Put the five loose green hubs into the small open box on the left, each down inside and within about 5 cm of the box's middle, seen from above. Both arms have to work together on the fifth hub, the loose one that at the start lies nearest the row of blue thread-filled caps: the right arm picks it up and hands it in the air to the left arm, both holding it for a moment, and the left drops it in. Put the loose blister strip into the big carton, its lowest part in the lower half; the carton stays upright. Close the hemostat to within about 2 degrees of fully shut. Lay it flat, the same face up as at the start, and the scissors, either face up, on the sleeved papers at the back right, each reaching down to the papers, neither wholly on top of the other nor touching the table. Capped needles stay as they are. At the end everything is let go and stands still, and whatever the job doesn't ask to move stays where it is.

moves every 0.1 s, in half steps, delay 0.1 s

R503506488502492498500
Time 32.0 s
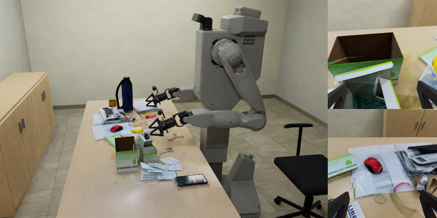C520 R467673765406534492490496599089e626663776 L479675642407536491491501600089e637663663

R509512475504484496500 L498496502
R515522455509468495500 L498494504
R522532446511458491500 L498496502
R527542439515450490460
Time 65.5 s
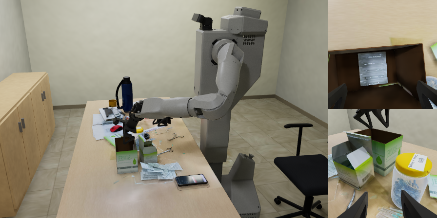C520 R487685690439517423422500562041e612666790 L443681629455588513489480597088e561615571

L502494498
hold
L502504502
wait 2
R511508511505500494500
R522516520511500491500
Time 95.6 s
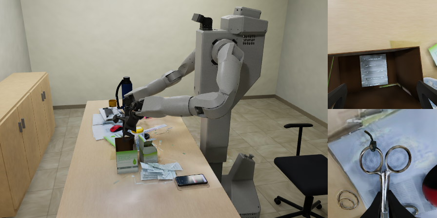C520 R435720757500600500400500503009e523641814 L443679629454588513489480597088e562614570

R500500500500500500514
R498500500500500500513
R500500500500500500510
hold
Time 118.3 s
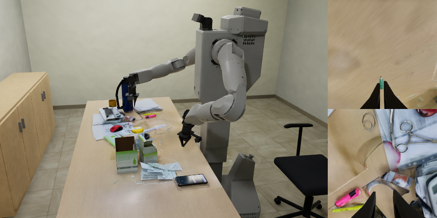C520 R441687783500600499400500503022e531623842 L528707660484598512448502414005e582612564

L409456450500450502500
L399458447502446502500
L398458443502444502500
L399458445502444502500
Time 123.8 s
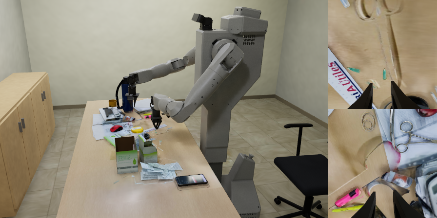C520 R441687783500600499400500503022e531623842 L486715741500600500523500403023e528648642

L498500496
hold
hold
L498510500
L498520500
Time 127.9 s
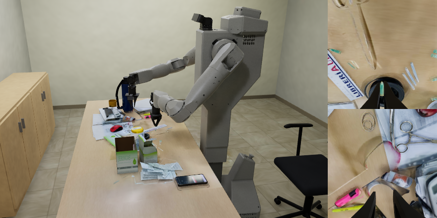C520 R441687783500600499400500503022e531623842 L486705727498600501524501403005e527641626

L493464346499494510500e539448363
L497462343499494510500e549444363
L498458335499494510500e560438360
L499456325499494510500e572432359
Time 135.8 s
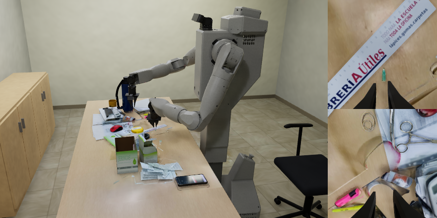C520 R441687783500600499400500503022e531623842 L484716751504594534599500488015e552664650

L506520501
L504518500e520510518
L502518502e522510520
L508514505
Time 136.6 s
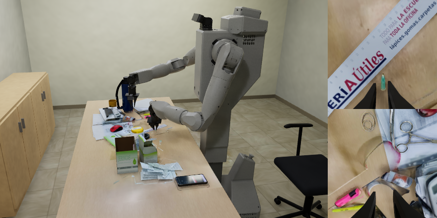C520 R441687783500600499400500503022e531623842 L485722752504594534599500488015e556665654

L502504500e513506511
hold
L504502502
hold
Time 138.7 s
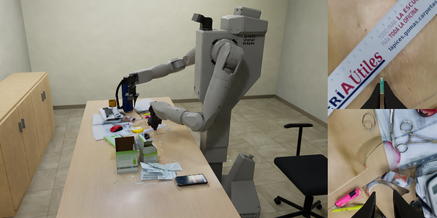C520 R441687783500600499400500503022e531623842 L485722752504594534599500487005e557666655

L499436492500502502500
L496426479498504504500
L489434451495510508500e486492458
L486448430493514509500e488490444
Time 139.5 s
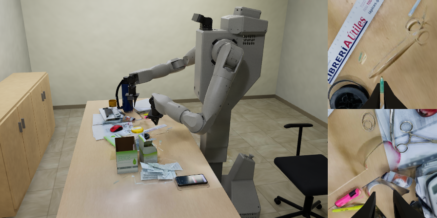C520 R441687783500600499400500503022e531623842 L487704732504596527595505469005e554661635

L490466356484534514500e484440368
L494468356484534514500e488432368
L492464350484534514500e496426367
L490460338484536516500e509418366
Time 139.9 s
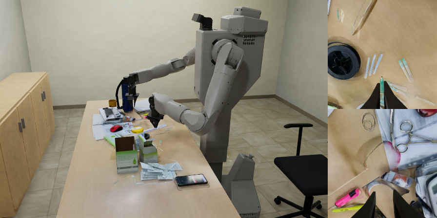C520 R441687783500600499400500503022e531623842 L486698705500599517584509446005e553651611

L490458332482538518500e519412365
L495458328480540518500e529406366
L495458322480542518500e538398369
L494454318480544518500e550392371
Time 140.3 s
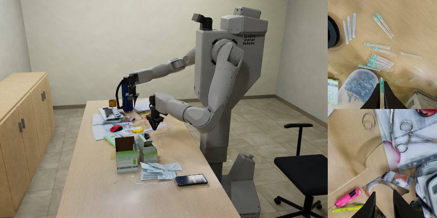C520 R441687783500600499400500503022e531623842 L485693684494599510572511431005e556640594

L496454314480544518500e562388376
L498454313480544516500e569386383
L500464357485532512500e556412414
L499468365485530512500e557416424
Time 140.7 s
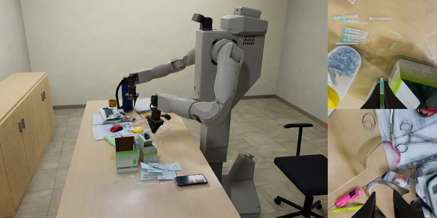C520 R441687783500600499400500503022e531623842 L485688661488599504554510417005e563626578

L496470373487526511500e556420434
L494490393489520509500
L491510417491514507500
L489536453494508503500
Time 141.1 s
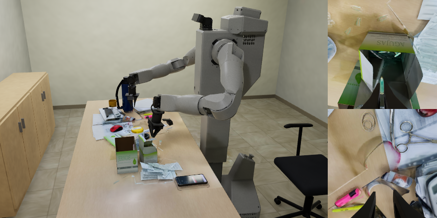C520 R441687783500600499400500503022e531623842 L484684640481598499539507408005e572614567

L489554473496506502500
L491566489
L492568497
L490564501
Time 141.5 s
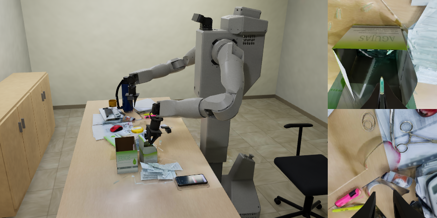C520 R441687783500600499400500503022e531623842 L481694634478598497535505406005e573615567

L490562501
L494550503
L496538502
L498518502502500500514
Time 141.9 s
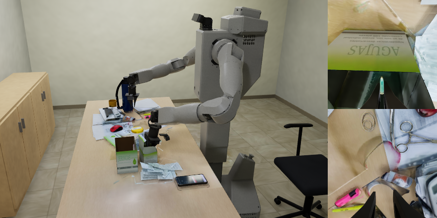C520 R441687783500600499400500503022e531623842 L479705633479598497535505407005e572619570

L498506502500500500510
L500500500500500500506
hold
hold
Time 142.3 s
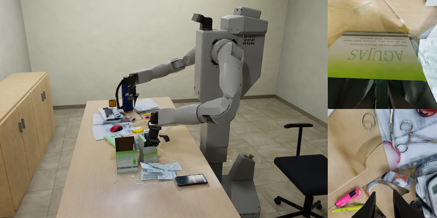C520 R441687783500600499400500503022e531623842 L479706634478598498535506407014e572620571

hold
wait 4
L504484500
L508468501
L518438504
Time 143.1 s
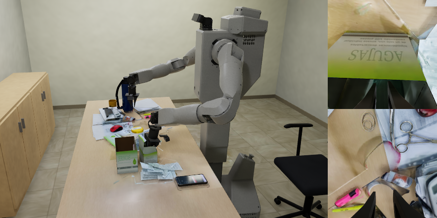C520 R441687783500600499400500503022e531623842 L480704635479598498535506406014e572618569

L520416500
L520406500
L519406496
L516426498
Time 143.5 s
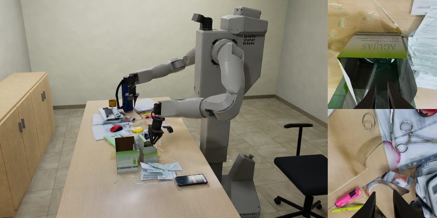C520 R441687783500600499400500503022e531623842 L485688636480598498534505406014e575612566

L512444499
L504472498
L500490500
hold
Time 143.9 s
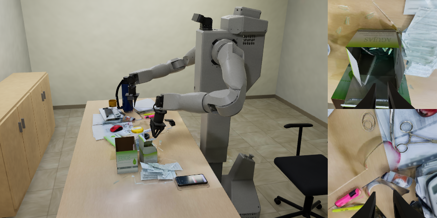C520 R441687783500600499400500503022e531623842 L487681635479598498534505406014e576608563

hold
hold
hold
hold
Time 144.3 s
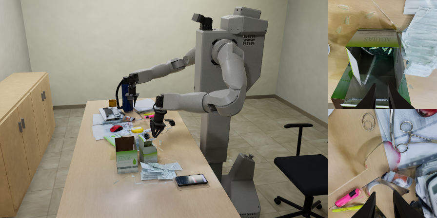C520 R441687783500600499400500503022e531623842 L487681635479598498535505406014e576608563

hold
hold
hold
hold
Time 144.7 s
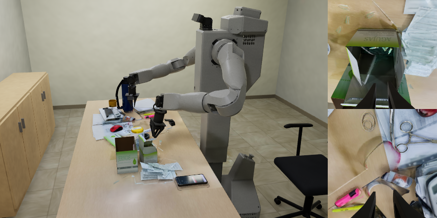C520 R441687783500600499400500503022e531623842 L487681635479598498535505406014e576608563

hold
hold
hold
hold
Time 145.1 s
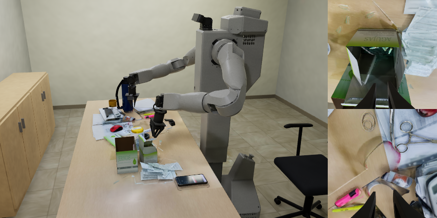C520 R441687783500600499400500503022e531623842 L487681635479598498535505406014e576608563

done
